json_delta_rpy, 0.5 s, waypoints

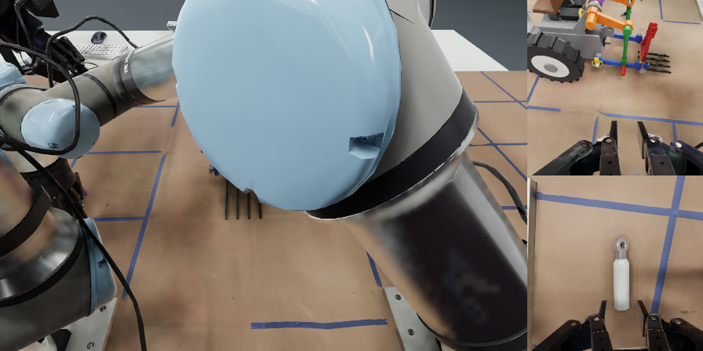R 265 350 47, -7 0 -100, 99 15 -7, 38. L 478 323 252, 3 -62 -79, -100 -9 3, 25. Camera -127 -1 562, 71 -5 -70, -5 -100 1

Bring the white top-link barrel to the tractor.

{"right": {"position": {"x": 0.1, "y": -0.9, "z": -26.4}, "rotation": {"roll": 0.3, "pitch": 0.3, "yaw": -0.1}, "grip": 0.38}, "left": {"position": {"x": 0.1, "y": 0.1, "z": -0.1}}}
